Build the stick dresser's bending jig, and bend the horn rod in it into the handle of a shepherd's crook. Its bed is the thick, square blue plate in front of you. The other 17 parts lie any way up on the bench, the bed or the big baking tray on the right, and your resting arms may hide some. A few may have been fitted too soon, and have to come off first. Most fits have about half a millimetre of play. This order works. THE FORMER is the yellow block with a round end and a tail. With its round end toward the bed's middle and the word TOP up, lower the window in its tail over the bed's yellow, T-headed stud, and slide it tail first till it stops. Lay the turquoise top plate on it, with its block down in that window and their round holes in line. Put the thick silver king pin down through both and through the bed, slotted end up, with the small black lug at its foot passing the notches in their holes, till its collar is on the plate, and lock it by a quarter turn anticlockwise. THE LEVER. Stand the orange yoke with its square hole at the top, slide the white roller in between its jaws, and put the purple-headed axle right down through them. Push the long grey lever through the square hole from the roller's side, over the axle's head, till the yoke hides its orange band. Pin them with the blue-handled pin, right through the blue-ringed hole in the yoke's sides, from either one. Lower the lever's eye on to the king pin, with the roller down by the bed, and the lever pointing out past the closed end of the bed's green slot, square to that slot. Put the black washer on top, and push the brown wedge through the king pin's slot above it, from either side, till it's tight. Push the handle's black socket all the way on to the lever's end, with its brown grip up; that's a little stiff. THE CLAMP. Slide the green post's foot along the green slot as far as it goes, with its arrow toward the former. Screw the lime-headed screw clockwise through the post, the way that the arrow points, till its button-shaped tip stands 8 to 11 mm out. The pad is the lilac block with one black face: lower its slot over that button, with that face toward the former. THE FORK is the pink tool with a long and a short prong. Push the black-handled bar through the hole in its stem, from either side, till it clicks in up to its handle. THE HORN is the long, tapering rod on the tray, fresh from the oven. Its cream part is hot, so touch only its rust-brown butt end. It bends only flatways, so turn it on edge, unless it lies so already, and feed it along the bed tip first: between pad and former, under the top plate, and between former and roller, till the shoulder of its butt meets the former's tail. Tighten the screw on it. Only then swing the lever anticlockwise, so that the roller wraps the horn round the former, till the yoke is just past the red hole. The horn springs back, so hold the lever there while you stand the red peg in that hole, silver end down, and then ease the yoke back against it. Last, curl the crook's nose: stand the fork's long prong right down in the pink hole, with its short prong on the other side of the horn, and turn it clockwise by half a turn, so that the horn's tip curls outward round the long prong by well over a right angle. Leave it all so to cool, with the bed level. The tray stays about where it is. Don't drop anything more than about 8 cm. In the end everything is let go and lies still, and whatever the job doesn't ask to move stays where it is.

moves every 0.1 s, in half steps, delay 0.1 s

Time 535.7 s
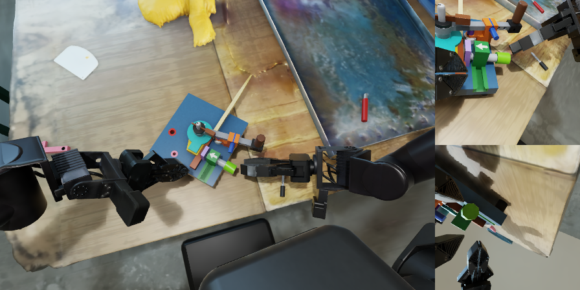C572 R516657286404527508473416453046e616564286 L481651283566572521460557428002e395562213

L497504497
L497506495
L497506495
L497506497
L497504497
L499502498
hold
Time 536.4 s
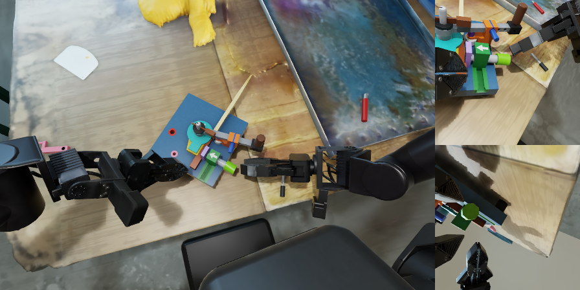C572 R516657286404527508473416453046e616563285 L480651283566573520460556428002e395561212

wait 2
R515496497e501488494
R550490495e508466483
R577482495500500498500e513448472
R568484499e513452472
R532490503e506474485
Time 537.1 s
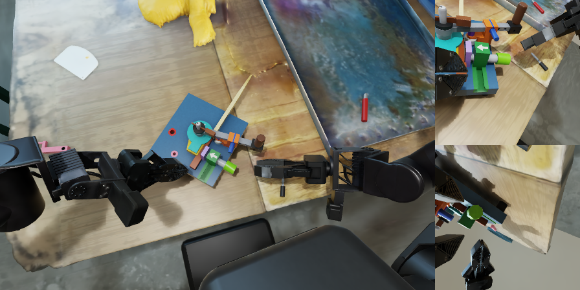C572 R528654284404527508473416454046e618559282 L480651283566573520460556428002e395561212

R508496502
hold
hold
hold
R505504503499500496500e496490499
R517512516497502487500e491472494
